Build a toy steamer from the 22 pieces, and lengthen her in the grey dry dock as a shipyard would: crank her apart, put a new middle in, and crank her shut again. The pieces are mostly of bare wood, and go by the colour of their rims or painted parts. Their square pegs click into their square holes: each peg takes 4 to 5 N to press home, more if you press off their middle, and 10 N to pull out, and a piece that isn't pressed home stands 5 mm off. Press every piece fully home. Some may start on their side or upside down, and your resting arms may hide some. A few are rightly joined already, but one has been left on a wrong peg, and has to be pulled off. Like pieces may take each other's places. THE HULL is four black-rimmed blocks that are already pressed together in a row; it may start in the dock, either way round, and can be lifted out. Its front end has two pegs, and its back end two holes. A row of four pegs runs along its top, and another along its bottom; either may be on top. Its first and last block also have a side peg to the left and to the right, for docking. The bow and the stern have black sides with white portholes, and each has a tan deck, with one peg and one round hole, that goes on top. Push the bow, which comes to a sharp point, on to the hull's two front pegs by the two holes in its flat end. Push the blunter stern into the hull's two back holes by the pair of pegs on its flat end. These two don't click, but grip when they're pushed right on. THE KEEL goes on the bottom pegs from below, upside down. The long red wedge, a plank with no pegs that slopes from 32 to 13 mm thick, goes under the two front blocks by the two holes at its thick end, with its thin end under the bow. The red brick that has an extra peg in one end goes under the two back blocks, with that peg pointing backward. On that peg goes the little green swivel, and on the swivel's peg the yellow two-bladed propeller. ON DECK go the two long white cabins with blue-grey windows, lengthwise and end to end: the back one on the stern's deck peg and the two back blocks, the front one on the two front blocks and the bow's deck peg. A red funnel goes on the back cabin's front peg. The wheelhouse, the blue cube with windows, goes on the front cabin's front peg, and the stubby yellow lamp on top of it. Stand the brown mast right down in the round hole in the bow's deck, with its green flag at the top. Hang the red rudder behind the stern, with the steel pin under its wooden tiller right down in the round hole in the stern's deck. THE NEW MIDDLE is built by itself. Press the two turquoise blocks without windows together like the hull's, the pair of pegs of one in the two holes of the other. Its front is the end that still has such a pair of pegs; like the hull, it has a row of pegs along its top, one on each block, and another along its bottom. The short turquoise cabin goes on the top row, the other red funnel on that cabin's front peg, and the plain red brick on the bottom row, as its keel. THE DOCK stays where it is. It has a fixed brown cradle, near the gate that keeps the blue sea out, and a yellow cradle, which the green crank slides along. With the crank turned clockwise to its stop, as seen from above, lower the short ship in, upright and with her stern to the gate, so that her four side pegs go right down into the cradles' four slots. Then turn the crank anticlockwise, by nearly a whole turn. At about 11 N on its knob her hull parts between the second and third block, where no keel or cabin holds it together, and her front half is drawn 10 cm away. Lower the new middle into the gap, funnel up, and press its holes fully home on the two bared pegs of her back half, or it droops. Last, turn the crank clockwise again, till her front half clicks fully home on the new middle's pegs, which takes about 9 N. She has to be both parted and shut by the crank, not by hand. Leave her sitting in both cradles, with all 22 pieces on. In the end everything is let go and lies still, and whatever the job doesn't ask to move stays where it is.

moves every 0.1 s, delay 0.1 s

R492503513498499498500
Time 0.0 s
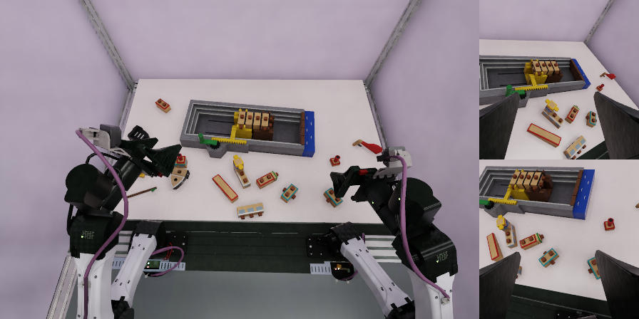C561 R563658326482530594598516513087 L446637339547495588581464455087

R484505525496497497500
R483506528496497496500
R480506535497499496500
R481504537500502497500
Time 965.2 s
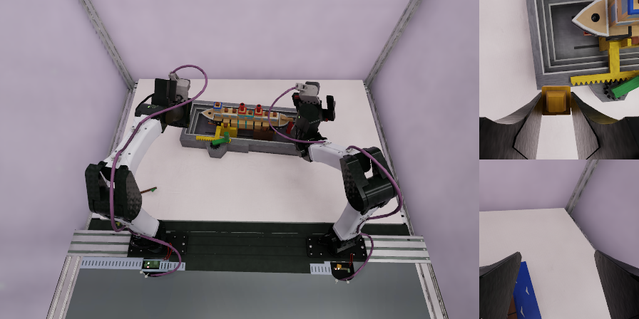C561 R566683410551496586579462451085 L443695400514572568598501479031

L528477529504494500490
L524480525504495500490
L524481523504495500490
L523481524504494500490
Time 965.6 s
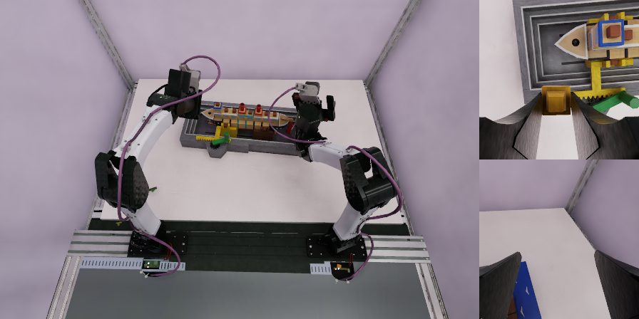C561 R566683410551496586579462451085 L452692406513571569598501480031

L529478529506494500490
L523481524505495500490
L521484520505496499490
L516485519504495499490
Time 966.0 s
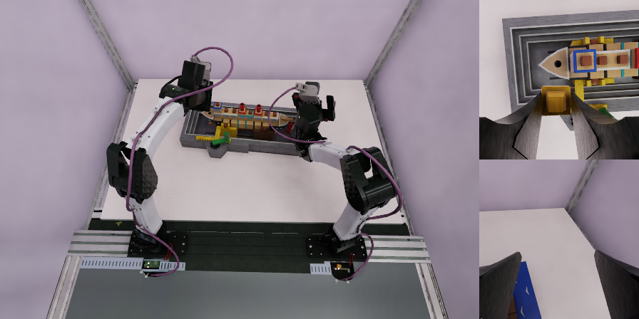C561 R566683410551496586579462451085 L462689412512569571598501482031

L516483520505495499490
L515484520505495499490
L514486515504496500490
L511487513504496500490
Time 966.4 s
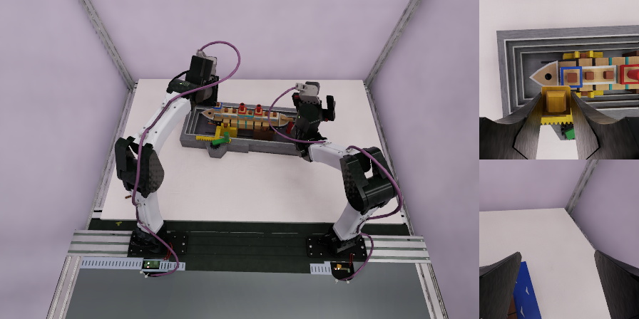C561 R566683410551496586579462451085 L466687417512567573599500484031

L507487512504496500490
L506488511504497500490
L506488511504497499490
L507488511504497499490
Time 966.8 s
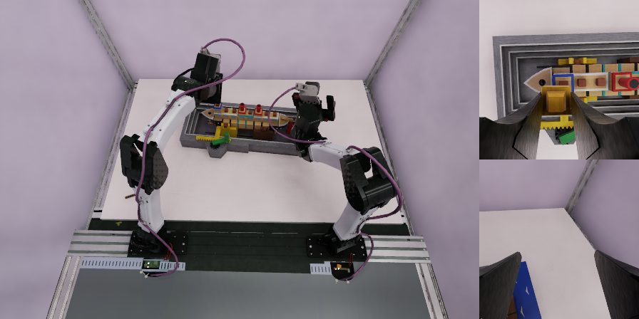C561 R566683410551496586579462451085 L469686419511567574599500485031

L506488510504497499490
L505489509504497500490
L503489508504498500490
L502489507503498500490
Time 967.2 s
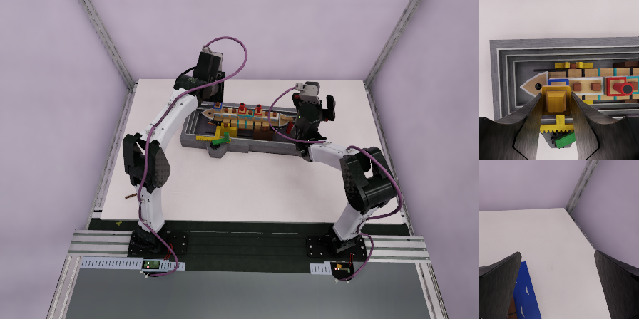C561 R566683410551496586579462451085 L471686420511566574599499486031

L501489507503498500490
L500489507503498500490
L500490506503498500490
L500491506503498500490
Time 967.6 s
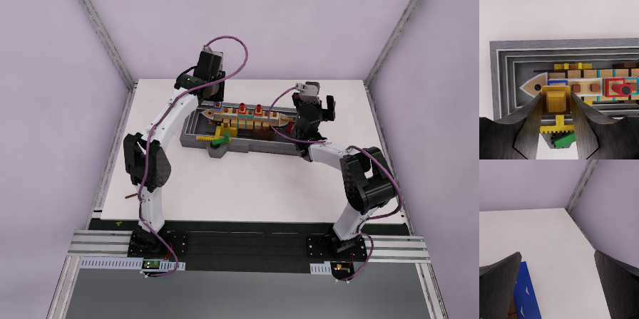C561 R566683410551496586579462451085 L471685420511566574599499486031

L500491506503498500490
L500490506503498500490
L500490506503498500490
L500490506503498500490
L500490506504498500490
L501490506504498500490
L500491506503498500490
L501492505503498500490
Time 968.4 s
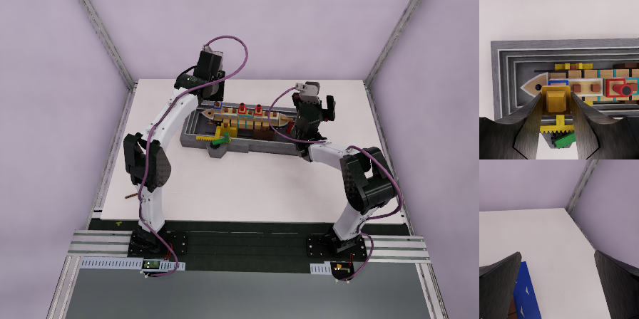C561 R566683410551496586579462451085 L470685421510566574599500486031

L501492505503498500490
L500493504503498500490
L501493504
L501493504
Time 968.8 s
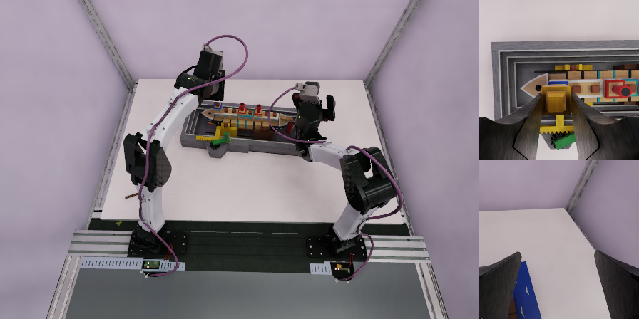C561 R566683410551496586579462451085 L470684421510566575599500487031

L501494504
L501494504
L500494504
L500494504
L500494504
L500494504
L500494504
L501494504
L501494504
L502494504
L502494504
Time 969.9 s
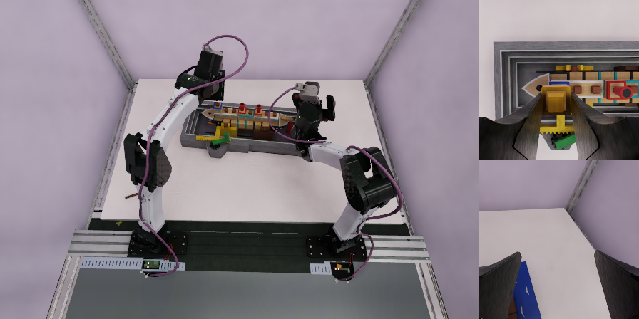C561 R566683410551496586579462451085 L470684421509565575599501488031

L502495503
L502496503
L502496503
L502496503
L502504501
L502512500
L503519499503500499490
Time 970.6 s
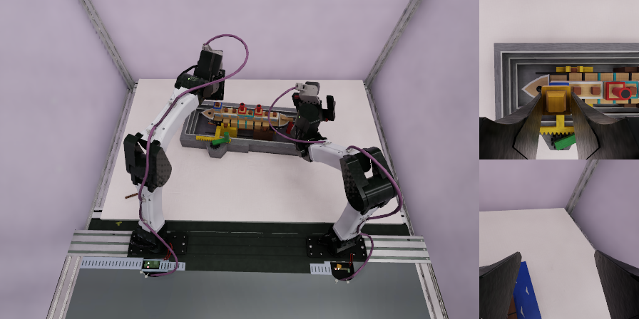C561 R566683410551496586579462451085 L471685422509564576599500488031

L502522497503501499490
L502506498505501498490
L501491499506501497490
L500489498504500498490
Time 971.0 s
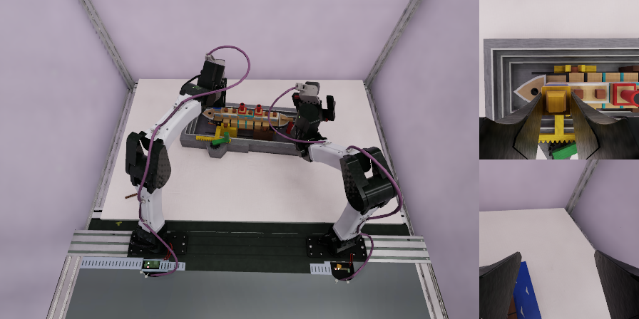C561 R566683410551496586579462451085 L471693421509565576599501488030

L500487498504500498490
L500486498504500498490
L500486498504500498490
L500486498504500498490
L500486498504500498490
L500486498504500498490
L500487498504500498490
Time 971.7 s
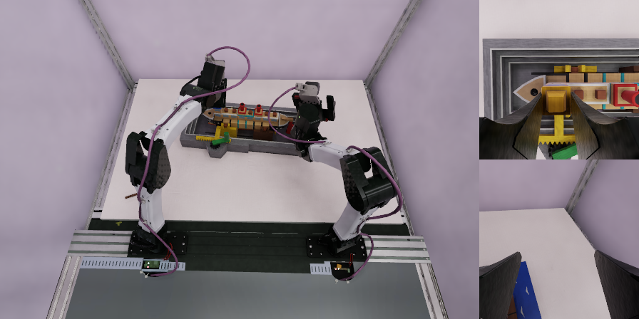C561 R566683410551496586579462451085 L471693421509564576599500488031

L500489498
L500495499
hold
L498505499
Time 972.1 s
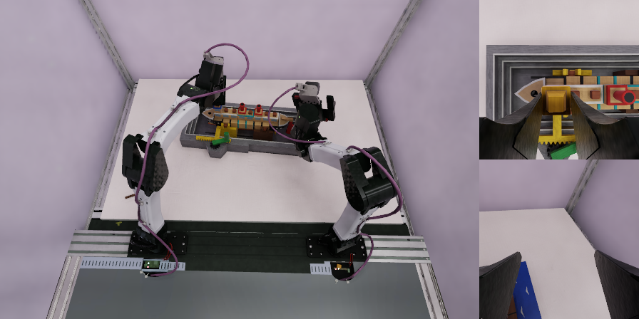C561 R566683410551496586579462451085 L472689421511560579599499488031

L498506498
L498506498
L498506498
L498505498
L498504499
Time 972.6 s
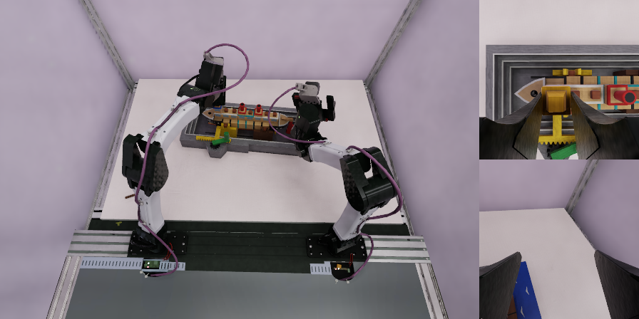C561 R566683410551496586579462451085 L472689421510561579599499488031

L499504499
L499503499
L499503499
L499503499
L499503499
L499503499
L499503499
L499503499
L499503499
L499503499
L499503499
L499503499
L499503499
L499502500
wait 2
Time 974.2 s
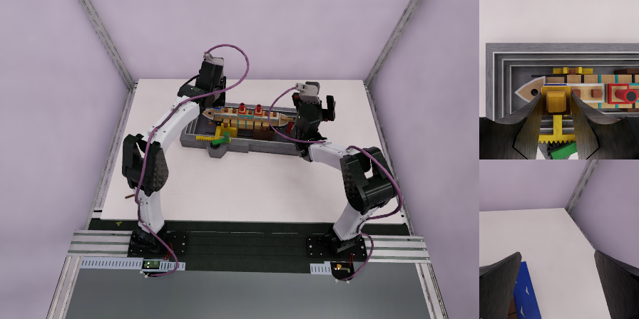C561 R566683410551496586579462451085 L471690421510561578599499488031

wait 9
L501506501498501501490
L501512502497501502490
L501513502497500502490
L502513503
L502511503
L501509503
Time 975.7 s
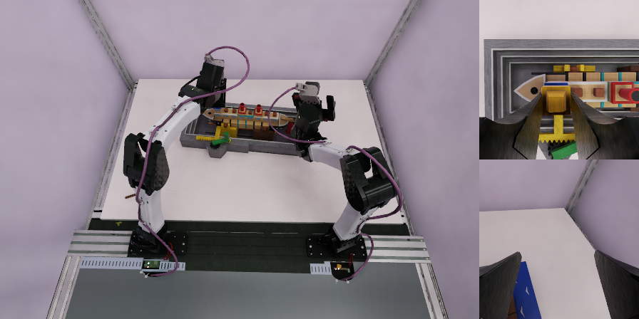C561 R566683410551496586579462451085 L471692421509563577599500488031

L501507503
L501507503
L501509503499500501490
L501510504
L501510504
L501510503
L501510504
L501510504
L501510504
L501510503
L501510503
L501510503
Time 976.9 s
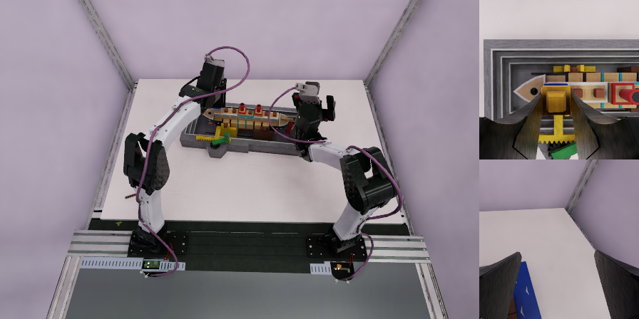C561 R566683410551496586579462451085 L471692421509563577599500488031

L501509502
L501508501
L501505501
L501504501
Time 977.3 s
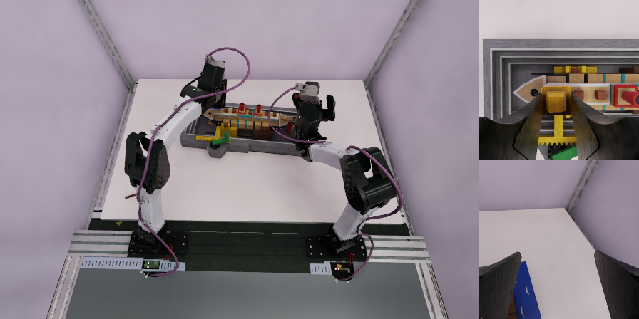C561 R566683410551496586579462451085 L471694421509564577599501488031

L501504501
L501504501
L501504501
L501504501
L501504500
L501504501
L501504501
L501504501
L501504500
L494529488490501504490
L487553476481501507490
L481573463473501511490
L477591449465502514490
L475592445463502515490
L473598440460502516490
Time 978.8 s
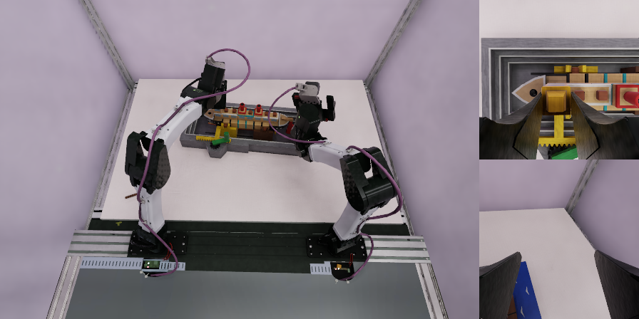C561 R566683410551496586579462451085 L471695421509564576599501488030

L473598440460501517490
L473597440460501517490
L473596440460501516490
L473597440460502516490
L483567460473502511490
L492537480486501505490
L498513492495501501490
L504489504505501497490
L503495501503501498490
L502499499501501499490
L502499499
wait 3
L501500500
L500500500500500500490
L500500500500500500514
L500500500500500500506
L500499498500500500523
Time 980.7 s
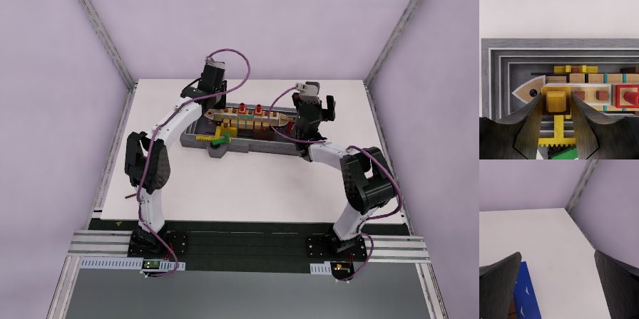C561 R566683410551496586579462451085 L471695421509564577599501488039

L500497497500500500514
L499492490500500500513
L498487484
L496480476
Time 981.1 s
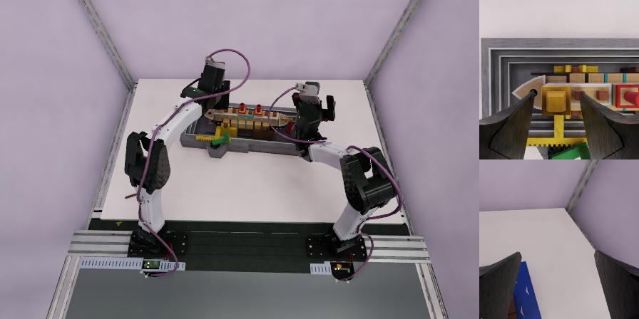C561 R566683410551496586579462451085 L471696421508565576599501488053

L496470470
L496465472
L495468477
L495479485
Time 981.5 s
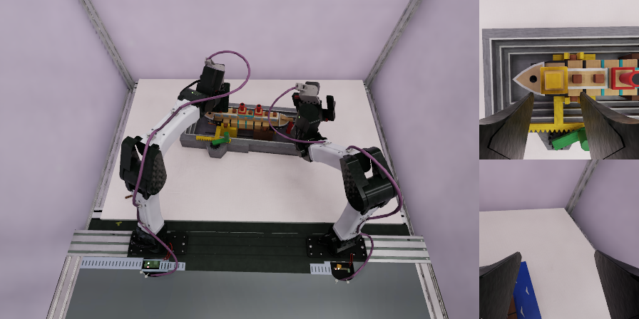C561 R566683410551496586579462451085 L471690415510563577599501486053

L494491489
L495496490
L496495491
L496494492
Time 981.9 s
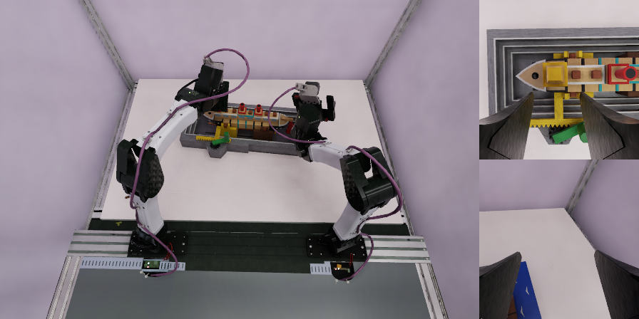C561 R566683410551496586579462451085 L471689414510564576599501487053

L497492493
L497492493
L497492493
L497492493
L497492493
L497492493
L497492493
L497492494
L498492495
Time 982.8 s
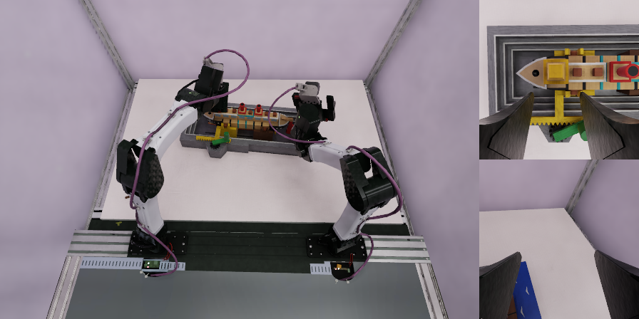C561 R566683410551496586579462451085 L470689413509564576599501488053

L499494497
L499497499
hold
hold
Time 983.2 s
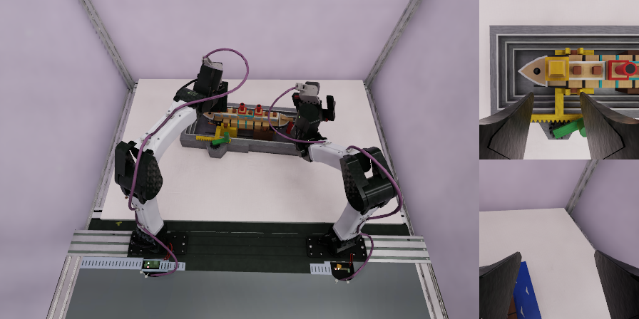C561 R566683410551496586579462451085 L470688412508564577599501488053

L491503491497504503484
L483508483495508505484
L473512473492512507488
L469513469491516508500
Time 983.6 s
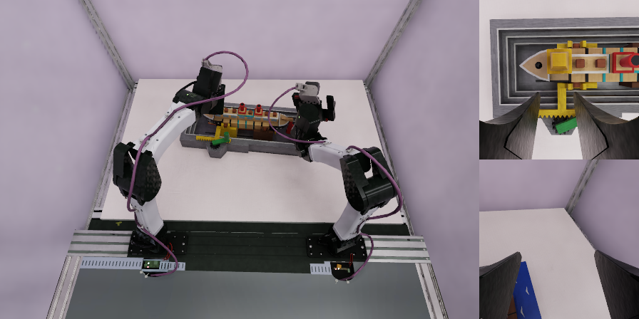C561 R566683410551496586579462451085 L467691408509567573599504485038

L473510475492516507500
L475512475491518508500
L477516473490520508500
L478517474490518508500
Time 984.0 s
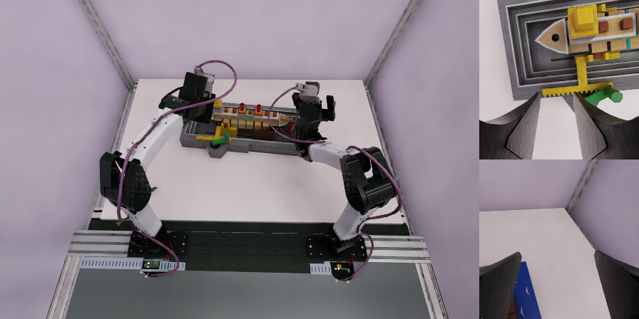C561 R566683410551496586579462451085 L458693400512573567596510473038

L475517471489519508500
L474515470490519508500
L478515472490518507500
L476517470489519508500
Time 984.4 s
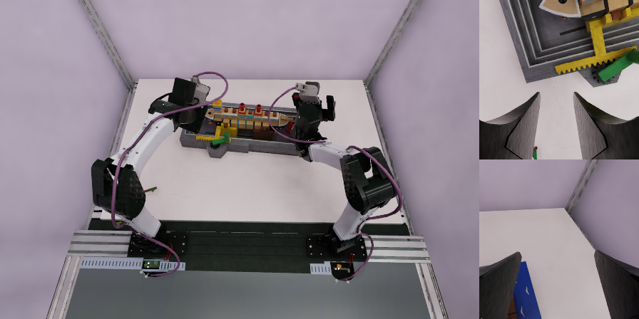C561 R566683410551496586579462451085 L449698391513580559590515460038

L475517470489520508500
L477517472489519507500
L475518469489519507500
L475517469489520507500
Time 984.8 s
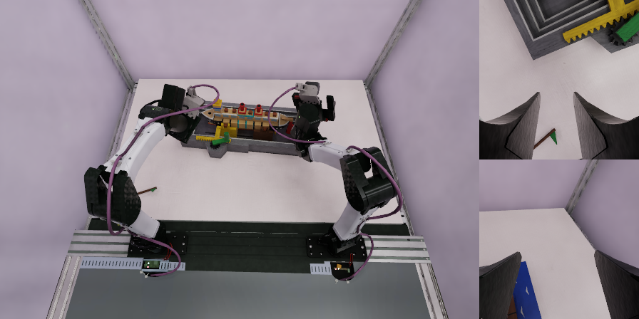C561 R566683410551496586579462451085 L441702384513586550583518447038

L478517471489518505500
L476517469488519506500
L476517468488520506500
L478517469488519505500
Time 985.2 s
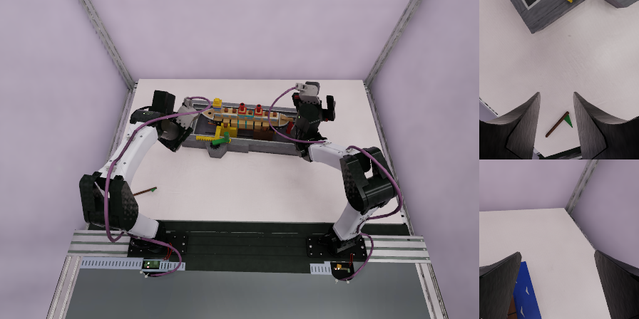C561 R566683410551496586579462451085 L433706376511591540573520435038

L477517467488519505500
L476517467488519505500
L479517469488518505500
L477518467487519505500
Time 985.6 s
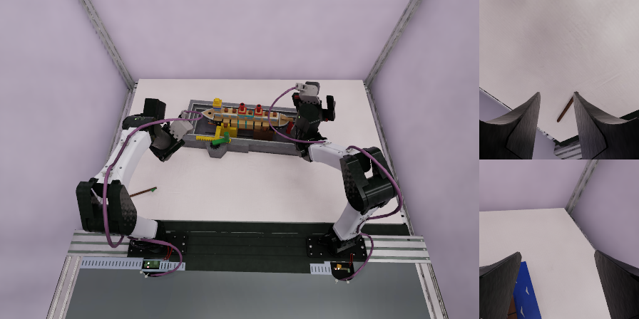C561 R566683410551496586579462451085 L424710367508595530563519424038

L476518467487520505500
L477517469488518505500
L475516467487518505500
L473516467487519506500
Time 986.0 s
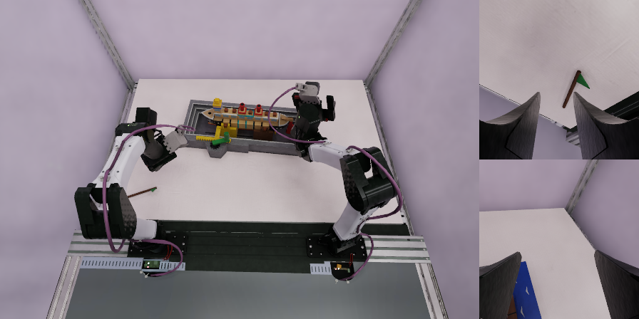C561 R566683410551496586579462451085 L417714358506598521550515415038

L475516469487517506500
L475516468487517506500
L478514471488517505500
L479513472488515505500
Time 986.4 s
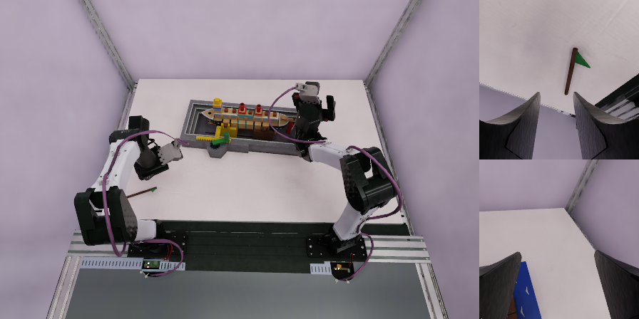C561 R566683410551496586579462451085 L409718351501599513538512408038

L484510478490512503500
L488509480491511502500
L490509482491510501500
L491509482491508501500
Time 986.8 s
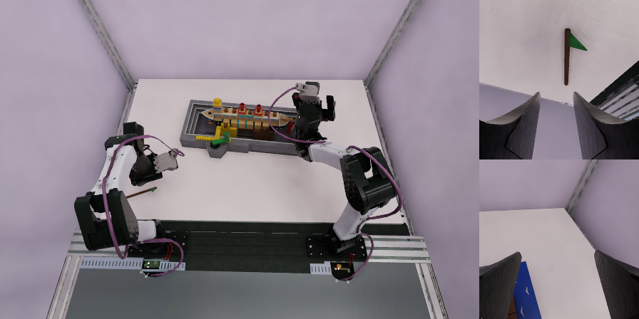C561 R566683410551496586579462451085 L404720346497600508529509405038

L493508483492507500500
L494508484492507500500
L496507485493506499500
L496507486493505499500
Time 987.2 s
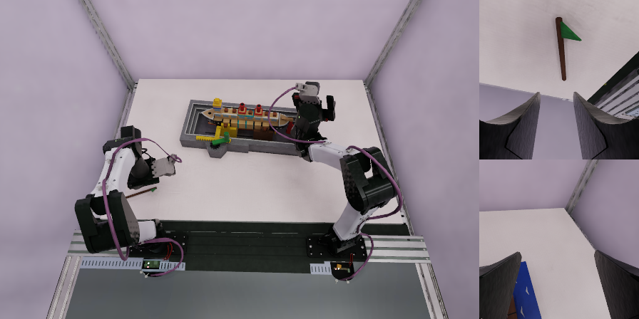C561 R566683410551496586579462451085 L401722344494600506524507403038

L496507486492505499500
L496507487493504499500
L498506488493504498500
L500506489494503498500
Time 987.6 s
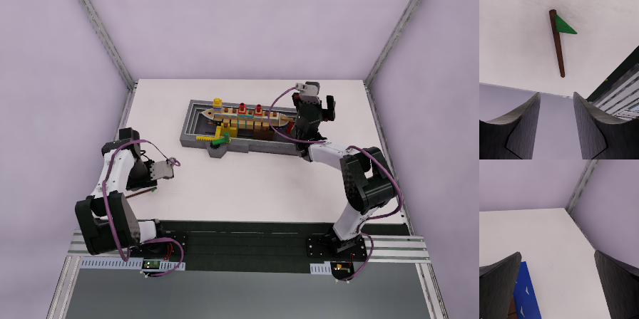C561 R566683410551496586579462451085 L399722342492600504521506402038

L501505491494502497500
L502505491494502497500
L502505492495501497500
L503505492495501497500
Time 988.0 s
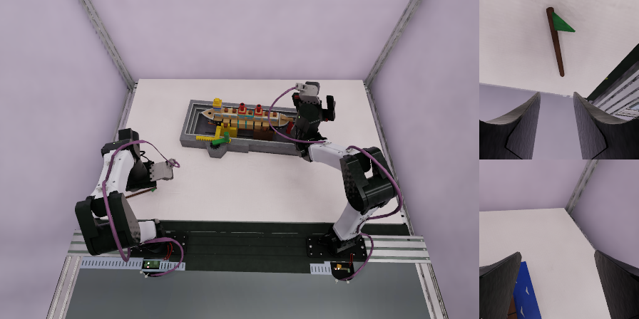C561 R566683410551496586579462451085 L399722342492600504520506402038

L503505492495501497500
L502505491495501497500
L502505491495501497500
L503505491495501497500
L503505492494501497500
L502505492494501497500
L502505492494501497500
L507500494497496495500
L511495496499492493500
L516488500502485490500
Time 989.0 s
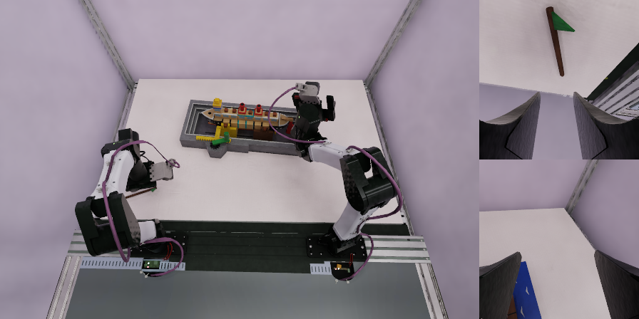C561 R566683410551496586579462451085 L399722342492600504522506403038

L521482503505480487500
L524477507508477485500
L528477507508476483500
L530478507508476482500
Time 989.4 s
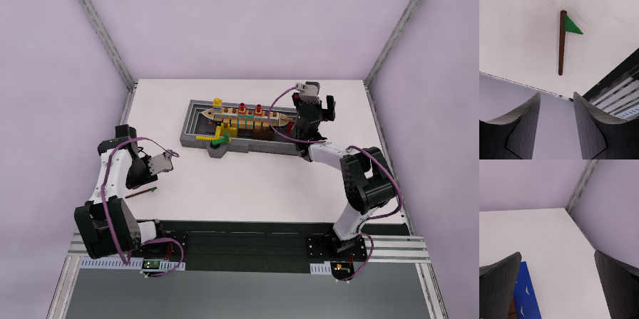C561 R566683410551496586579462451085 L402716344497599513541513410038

L531478507507475482500
L531478508508475482500
L530477508508475482500
L530476509508475482500
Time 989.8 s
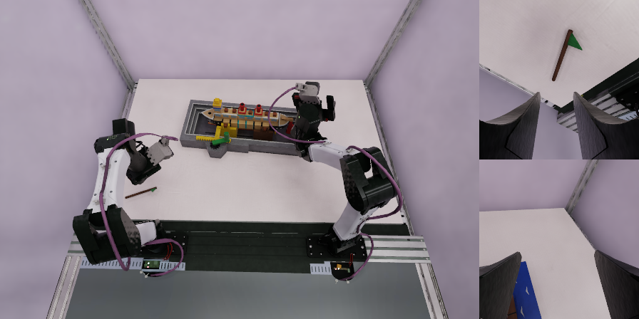C561 R566683410551496586579462451085 L408709347504597523562516423038

L529475510509475482500
L529475511509475482500
L529475511509475482500
L528474514510475482500
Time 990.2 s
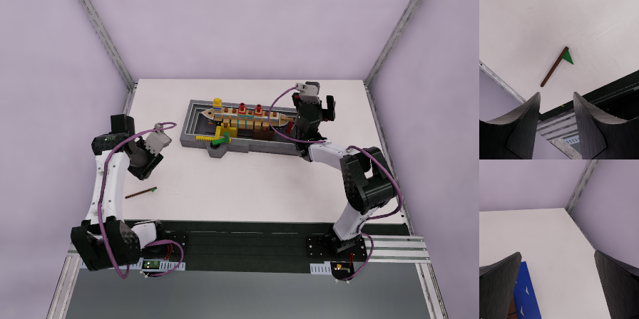C561 R566683410551496586579462451085 L413702349507594534580515442038

L528473516511475482500
L527473518512475483500
L526472519512475483500
L523473519511477485500
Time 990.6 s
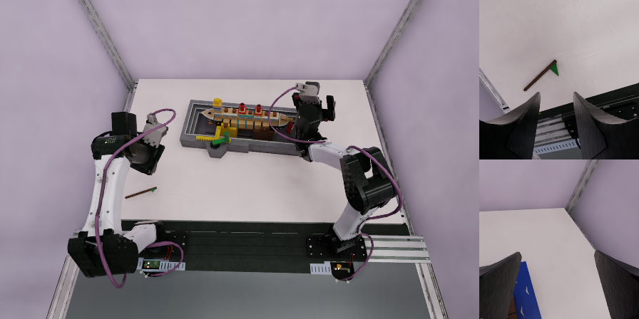C561 R566683410551496586579462451085 L420696352509589545592510463038

L519474519511478486500
L514479516509483489500
L510483514507487492500
L506486513505492495500
